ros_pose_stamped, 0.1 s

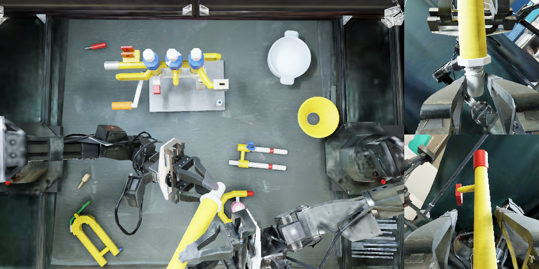R -164 10 392, -27 94 22, 74 6 67, 48. L -64 -35 291, -43 -76 48, -75 0 -67, 24. Camera 1 -5 857, 8 -2 -100, 0 -100 2
right_pose: {position: {x: -0.1641, y: 0.0102, z: 0.3920}, orientation: {x: -0.163, y: -0.602, z: -0.666, w: 0.409}}
right_gripper: {position: 0.0481}
left_pose: {position: {x: -0.0635, y: -0.0349, z: 0.2914}, orientation: {x: 0.049, y: -0.507, z: 0.704, w: 0.495}}
left_gripper: {position: 0.0237}

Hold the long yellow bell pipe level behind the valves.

right_pose: {position: {x: -0.1595, y: 0.0193, z: 0.3990}, orientation: {x: -0.171, y: -0.596, z: -0.669, w: 0.410}}
right_gripper: {position: 0.0486}
left_pose: {position: {x: -0.0635, y: -0.0350, z: 0.2910}, orientation: {x: 0.049, y: -0.508, z: 0.704, w: 0.495}}
left_gripper: {position: 0.0000}
